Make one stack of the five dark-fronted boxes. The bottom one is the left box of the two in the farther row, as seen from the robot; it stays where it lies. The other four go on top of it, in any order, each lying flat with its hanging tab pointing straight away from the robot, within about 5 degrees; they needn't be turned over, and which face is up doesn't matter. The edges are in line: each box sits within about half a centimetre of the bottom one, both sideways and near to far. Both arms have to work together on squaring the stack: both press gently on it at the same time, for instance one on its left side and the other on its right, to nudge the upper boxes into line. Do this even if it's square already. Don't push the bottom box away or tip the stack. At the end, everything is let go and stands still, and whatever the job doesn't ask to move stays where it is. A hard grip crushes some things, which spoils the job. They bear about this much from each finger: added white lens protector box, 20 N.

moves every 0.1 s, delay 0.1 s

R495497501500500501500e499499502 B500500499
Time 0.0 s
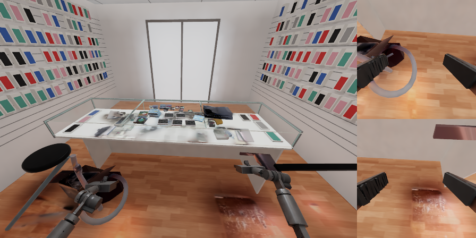C530 R628710418500567574600501500096e631673282 L369726395501568573600498500096e365676258 E500530

R481489505500500506500e496498508
R462478510499499512500e493497515
R445466512499499516500e490495523
R431453511498498519500e486492528
R419443507496496521500e484489534
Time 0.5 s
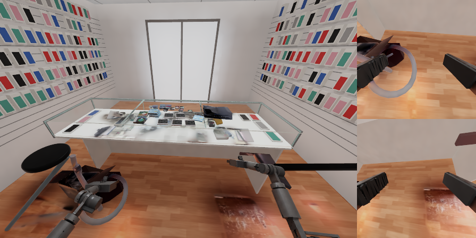C530 R607699421484567572598522501096e628671290 L369726395501568573600498500096e365676258 E500530

R411433501495494522500e483486538
R408425490493492521500e482482541
R409420478491490520500e481478543
R414419466490489516500e481474543
R424423454489488512500e482470543
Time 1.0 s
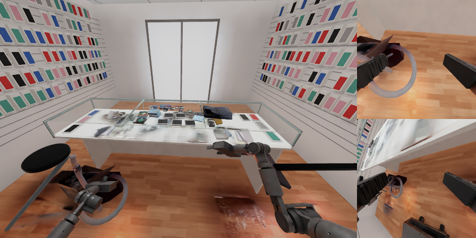C530 R558660413448564556580559507096e618661311 L369726395501568573600498500096e365676258 E500530

R436429445489487507500e483467542
R451438439489488502500e483464541
R466448437490489497500e485462538
R480459439491491493500e487460535
R493469445493494490500e489461531
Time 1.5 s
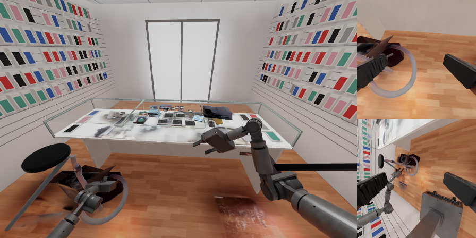C530 R530627379435572526575565509096e609642333 L369726395501568573600498500096e365676258 E500530

R504477452495496488500e491463526
R511483461497497487500e492465522
R514488470499499488500e494469518
R515491479500500490500e496476513
R513494487500500492500e497482509
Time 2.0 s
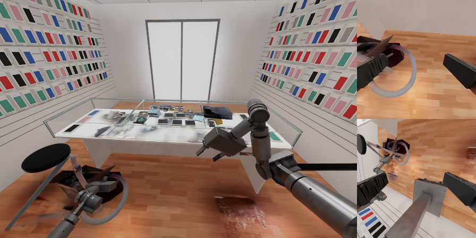C530 R534618356452586516588547509096e604625345 L369726395501568573600498500096e365676258 E500530

R507496493500501495500e498489505
R502498498e499496502
hold
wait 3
Re512495502
Re522489502
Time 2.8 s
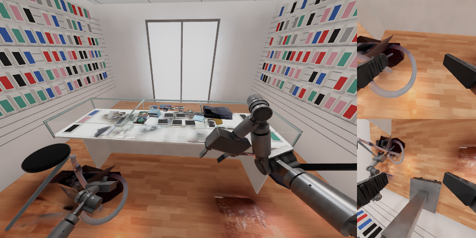C530 R537617353458589517591541509096e604619347 L369726395501568573600498500096e365675258 E500530

R501499501e524486502 L500498500
Re525486502
R501503499e527487501 L500502500
R501505499e529487501 L500504499
R501507499e529487500 L500506499
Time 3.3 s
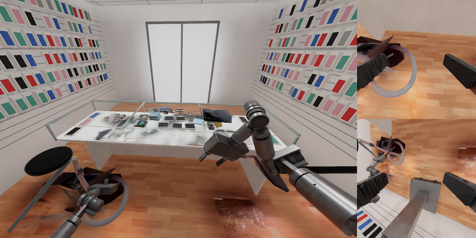C531 R540624353458589517591541508096e617621347 L373733396502568573600498499096e369675259 E500530

R501508499e529487500 L501507500
R501508498e528487499 L501507500
R501508498e526487499 L500507499
R500508499e525487499 L500507499
R500508499e524487498 L501508500
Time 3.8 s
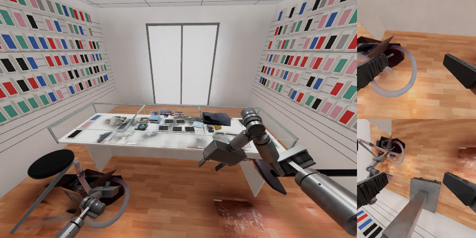C531 R537634351458589518591541508096e623625345 L370744395502568573600498499096e367677259 E500530

R501507499e523487498 L501507499
R501507499e522487498 L501506499
R500508499e521487497 L501507500
R500508499e519487497 L501507500
R501507499e518488498 L501506499
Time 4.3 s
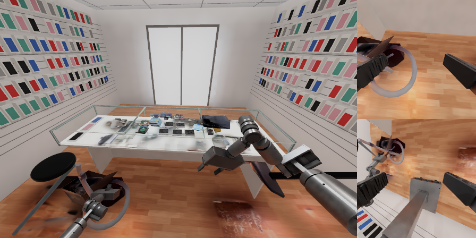C531 R535643347458589517591541508096e628626341 L368752390501568573600498500096e368678256 E500530

R500508500e519486497 L500508499
R501505500e516486497 L501505499
R500506499e515488497 L501506500
R500507499e514489497 L501506500
R500507500e516487497 L501507499
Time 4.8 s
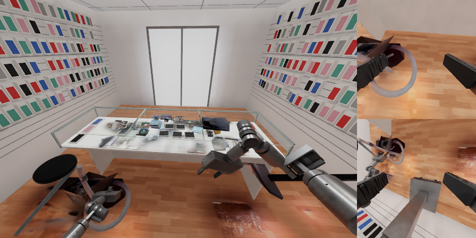C530 R540649351458589517591541509096e637625345 L372758393501568573600498500096e375676262 E500530

R501504500e513487497 L501504499
R500506499e514487497 L501507499e508485510
R501504499e512487497 L501503500
R500506500e511490498 L501505500
R500505500e510490498 L502505499
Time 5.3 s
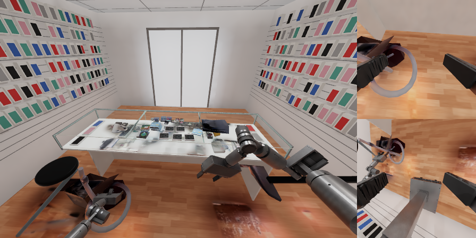C530 R539649354458589517591541508096e641620346 L371758397502568573600498500096e376670268 E500530

R500506500e511490497 L501507499
R501505499e510490498 L502504500
R500506500e510490498 L502506500
R501503500e508490498 L502503500
R500505500e508490498 L501505499
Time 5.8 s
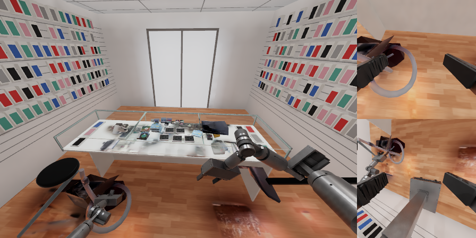C530 R537659355458589516591541509096e642625348 L369768395500568573600498501096e378675270 E500530

R500503500e507490498 L502502500
R500504500e507490498 L501505499
R501503500e507491499 L502502500
R500505500e506492498 L502505499
R500503500e506492498 L502503500
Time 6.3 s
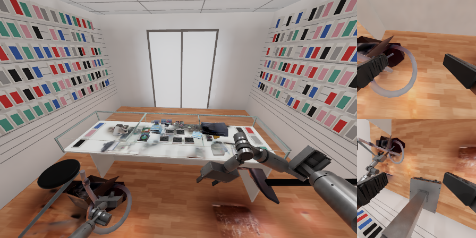C530 R537664355458589517591541508096e643625346 L369773397501568573600498500096e379674276 E500530

R499504500e506491498 L501504500
R500502499e505491499 L502501501
R500504500e506493498 L502505499
R500503500e505493499 L502502500
R500504500e505493499 L502504499
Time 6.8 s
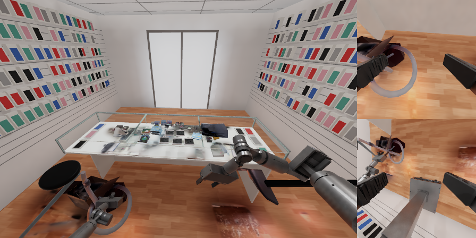C530 R535666354458589517591541508096e642624344 L367776397502568573600498499096e378673279 E500530

R500503500e506491498 L501503500e505488514
Re504493499 L502500501
R500502500e504494499 L501503499
R500503500e504493499 L501503500e503490512
hold
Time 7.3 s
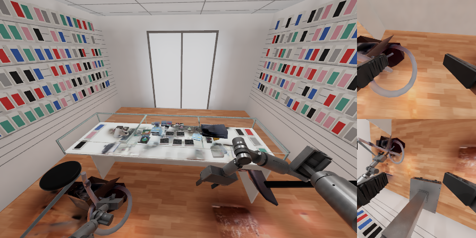C531 R539672351458589517591541507096e648627340 L372782396503568573600498498096e383675281 E500530

L501502500
L501502500
L501502500
hold
hold
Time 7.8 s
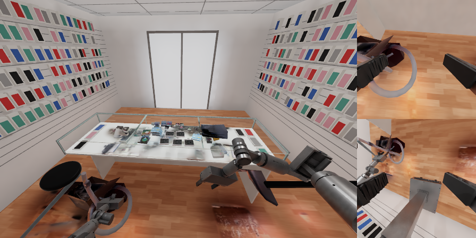C530 R538670352458589517591541509096e647624343 L370779394501568573600498500096e383671280 E500530

hold
hold
L500499500e500499500
L498497503499498499500e500499500
L497494506499496497500e500499502
L497490510499495496500e500499502
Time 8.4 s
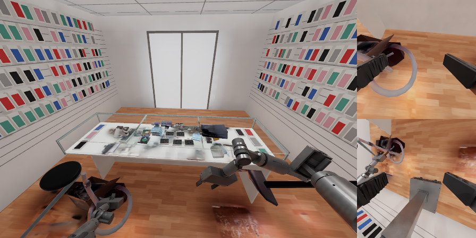C530 R538670352458589517591541509096e647624343 L370778395501569572600497502096e383671281 E500530

L496487513498493496500e501498504
L496483516498492495500e501498505
L497480517497491493500e501498505
L499475520497489492500e501497506
L502471521498488491500e502497506
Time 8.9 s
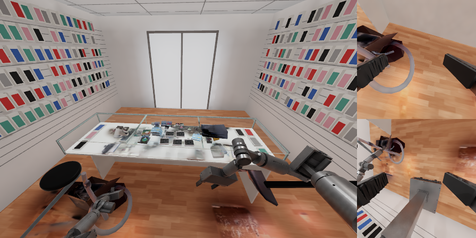C530 R538670352458589517591541509096e647624343 L367770403497573569597486519096e384670283 E500530

L505468521498487491500e502497507
L509465520498486490500e502496508
L514461519498486488500e502496508
L519458518497486487500e502496509
L524456515497486487500e503495510
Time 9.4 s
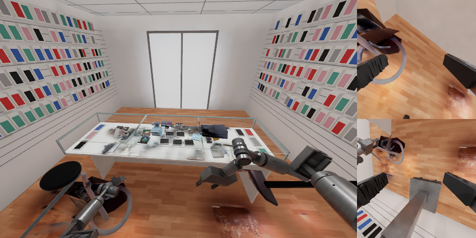C530 R538670352458589517591541509096e647624343 L372751413495577563583468545096e385669287 E500530

L529454511497485487500e504495509
L534452507497485486500e504495509
L538452502497486486500e503495509
L541452497496487487500e504495509
L544452491495487487500e504494510
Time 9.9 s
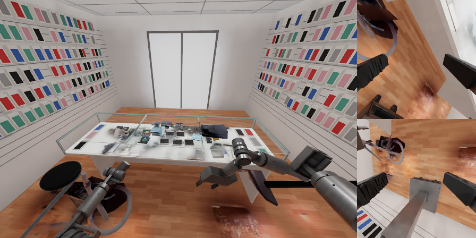C530 R538670352458589517591541509096e647624343 L390726416499583556555454569096e386666293 E500530

L545454485494488488500e504494510
L545455480494489489500e505494509
L544457474494489490500e505494508
L542460470494491492500e505495508
L538463466493492493500e505494508
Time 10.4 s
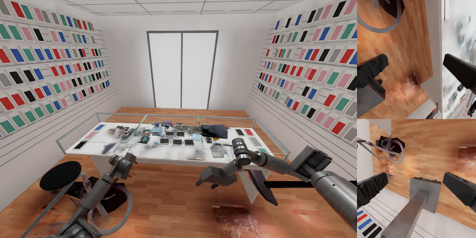C530 R538670352458589517591541509096e647624343 L414702404505589545527455585096e389663298 E500530

L534465463493492494500e505494508
L530469461494492496500e504495507
L525472461494493498500e504495507
L520475462494494499500e505495507
L515478463495495500500e504496505
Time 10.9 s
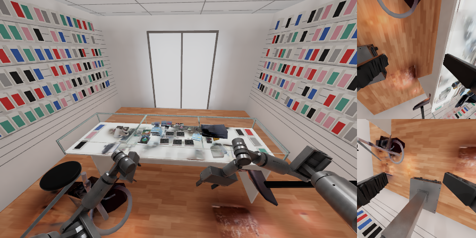C530 R538670352458589517591541509096e647624343 L430685383506594534509466594096e391661302 E500530

L511481466496495501500e504496504
L508484469497495501500e503496504
L505486473498497501500e502497503
L503488478498498502500e503497503
L502491483498498502500e503497503
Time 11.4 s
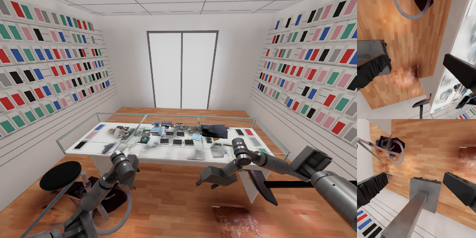C530 R538670352458589517591541509096e647624343 L434676365502596527501473596096e393659304 E500530

L501494488499498501500e501498501
L500497493e500500500
L500498497e500500499
hold
hold
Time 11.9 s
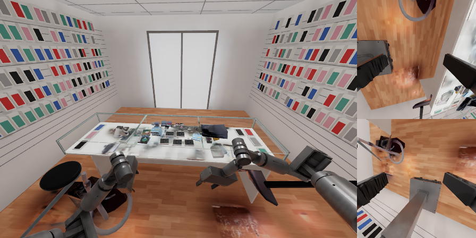C530 R538670352458589517591541509096e647624343 L435674361500597526500474597096e394658305 E500532

hold
hold
E500630
E500630
E500583
E500521
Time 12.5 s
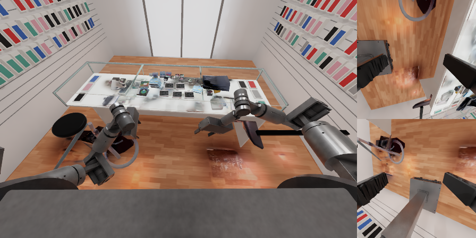C552 R538668351458589517591541509096e647621342 L435672359500597526500474597096e394656304 E500552

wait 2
B505501500
B510502500
B515502500
B519503500
B521504500
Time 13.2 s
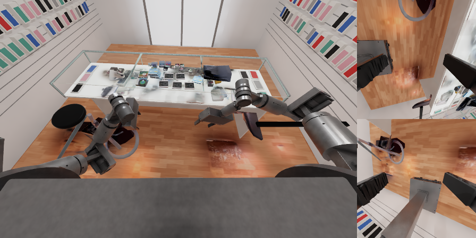C556 R539665353458589516591541509096e649619344 L436669361500597526499474597096e395653305 E500556

B521504500
B521505500
B521505500
B521505500
B521505500
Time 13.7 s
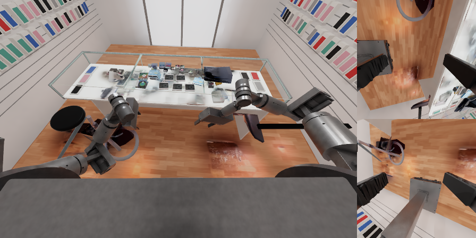C556 R534669351458589517591541508096e643622340 L431672360500597526500474597096e389657304 E500556

B521505500
B521505500
B522505500
B522505500
B522505500
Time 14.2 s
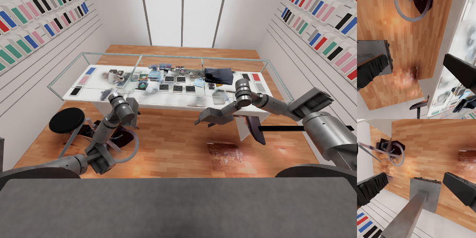C556 R538666352458589517591541508096e647619341 L434669361500597526500474597096e393654305 E500556

B522505500
B521505500
B521505500
B521505500
B521505500
